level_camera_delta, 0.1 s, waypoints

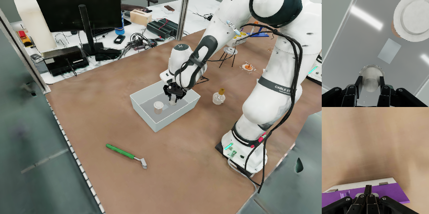R 762 645 1587, -10 99 11, 90 4 43, 0. L 128 755 714, 1 100 0, -94 1 34, 36. Camera 788, 5 76 65, 100 -7 0

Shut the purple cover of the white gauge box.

R524504469501500498500 L500500500500500501464
